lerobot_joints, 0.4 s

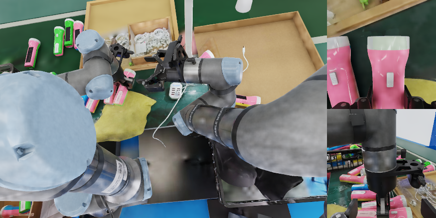R joints -40 -126 -112 39 127 -12, 419 245 212, 1 97 -26, 100 -2 0, 88. L joints -63 -93 -135 -38 88 29, 421 362 48, 8 0 -100, -3 -100 0, 42. Camera 77 -1 776, 35 21 -91, 26 -96 -12
{"right_j1.pos": -39.9, "right_j2.pos": -125.8, "right_j3.pos": -112.4, "right_j4.pos": 39.1, "right_j5.pos": 127.4, "right_j6.pos": -12.3, "right_grip.pos": 100, "left_j1.pos": -62.5, "left_j2.pos": -92.6, "left_j3.pos": -135.3, "left_j4.pos": -38.3, "left_j5.pos": 87.9, "left_j6.pos": 29.1, "left_grip.pos": 48}

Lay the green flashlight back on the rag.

{"right_j1.pos": -39.9, "right_j2.pos": -125.8, "right_j3.pos": -112.4, "right_j4.pos": 39.1, "right_j5.pos": 127.4, "right_j6.pos": -12.3, "right_grip.pos": 99, "left_j1.pos": -62.4, "left_j2.pos": -96.0, "left_j3.pos": -136.8, "left_j4.pos": -33.6, "left_j5.pos": 87.8, "left_j6.pos": 28.9, "left_grip.pos": 20}
